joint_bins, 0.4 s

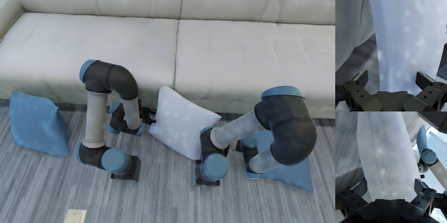R joints -267 -68 152 -100 -69 56, 224 -245 160, 32 91 -26, -55 40 74, 85. L joints -193 -44 147 -219 -150 34, 339 91 163, 3 -89 -45, -89 -23 39, 85. Camera -156 -19 1214, 46 3 -89, 6 -100 0

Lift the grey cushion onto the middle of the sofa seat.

135 119 124 140 132 129 255 127 122 131 125 130 121 255
